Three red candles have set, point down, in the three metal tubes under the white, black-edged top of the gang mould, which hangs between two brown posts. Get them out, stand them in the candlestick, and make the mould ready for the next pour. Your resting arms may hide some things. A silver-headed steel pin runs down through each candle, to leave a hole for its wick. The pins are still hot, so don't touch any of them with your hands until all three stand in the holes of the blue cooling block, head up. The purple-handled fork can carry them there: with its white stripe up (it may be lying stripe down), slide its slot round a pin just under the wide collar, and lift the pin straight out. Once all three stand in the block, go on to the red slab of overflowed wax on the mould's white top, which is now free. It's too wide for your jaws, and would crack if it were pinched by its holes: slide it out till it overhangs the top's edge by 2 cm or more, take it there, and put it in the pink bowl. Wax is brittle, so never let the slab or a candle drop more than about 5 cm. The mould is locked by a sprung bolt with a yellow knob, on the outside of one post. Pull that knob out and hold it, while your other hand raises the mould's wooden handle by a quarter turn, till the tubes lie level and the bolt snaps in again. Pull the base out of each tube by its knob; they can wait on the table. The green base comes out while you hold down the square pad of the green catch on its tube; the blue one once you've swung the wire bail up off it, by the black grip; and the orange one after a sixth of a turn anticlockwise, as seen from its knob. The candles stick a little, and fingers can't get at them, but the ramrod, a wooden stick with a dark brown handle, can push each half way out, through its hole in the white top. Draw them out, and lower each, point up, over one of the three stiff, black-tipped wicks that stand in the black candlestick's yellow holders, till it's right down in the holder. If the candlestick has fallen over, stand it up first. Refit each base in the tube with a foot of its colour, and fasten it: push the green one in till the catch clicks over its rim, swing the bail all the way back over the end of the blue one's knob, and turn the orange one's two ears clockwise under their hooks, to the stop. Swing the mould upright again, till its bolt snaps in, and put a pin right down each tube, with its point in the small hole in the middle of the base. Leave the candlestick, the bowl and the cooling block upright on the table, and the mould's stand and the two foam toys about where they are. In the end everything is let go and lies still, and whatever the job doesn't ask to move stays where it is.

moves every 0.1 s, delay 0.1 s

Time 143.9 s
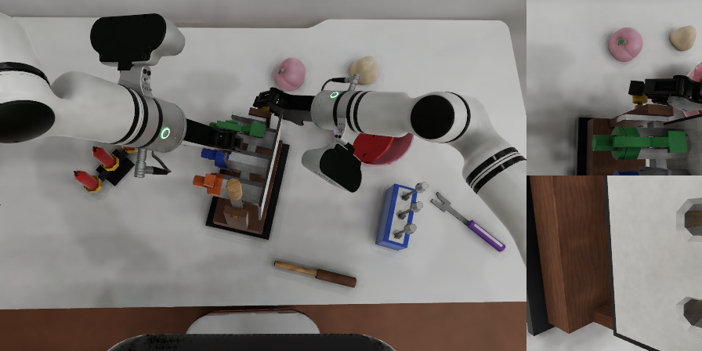C574 R503669327438569537431429517020e578598251 L490644300545587519588459477024e406572257

L477510505501493480500
L475514505500492479500
L477518505499492479500
L480520504498491479500
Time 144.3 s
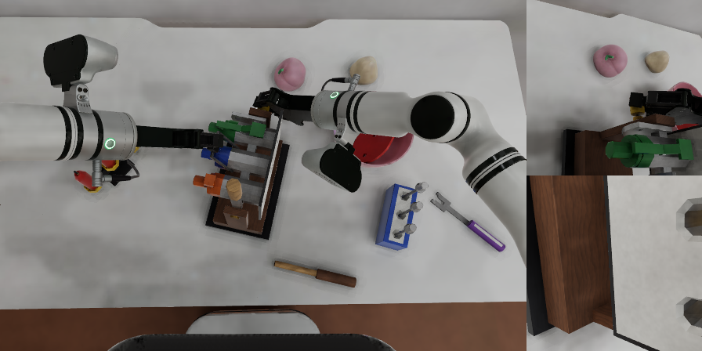C574 R503669327438569537431429517020e578598251 L483646302567570524574437478024e396583240

L485521502497491480500
L489521501497491481500
L493518500497493484500
L496516499497494486500
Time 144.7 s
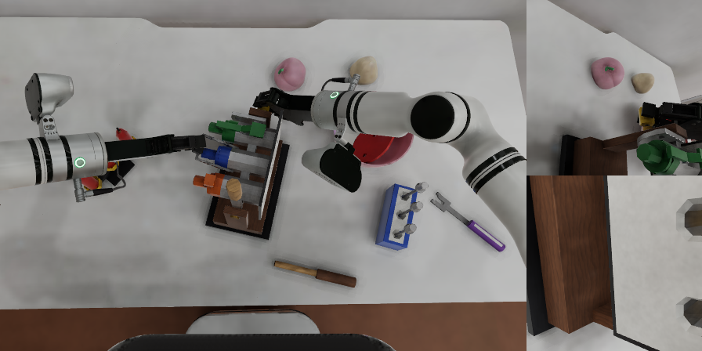C574 R503669327438569537431429517020e578598251 L477654303580551531557419485024e400596228

L499514500498495487500
L500514500498495488500
L501512499498496489500
L502509499498497491500
